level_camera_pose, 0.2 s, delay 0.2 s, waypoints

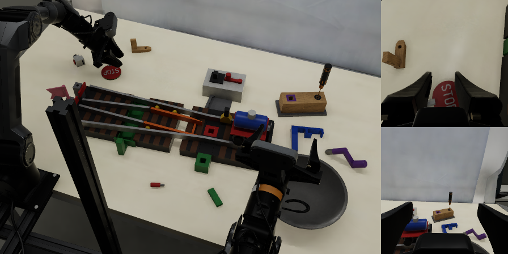R 190 689 524, 38 -2 93, 93 -3 -38, 99. L -223 907 999, 64 77 2, 2 1 -100, 36. Camera 960, 0 78 63, 100 0 0
R548672381538498593593497462099 L444727500564577502502501400036

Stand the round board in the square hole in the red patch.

L445730497565576499498501400036
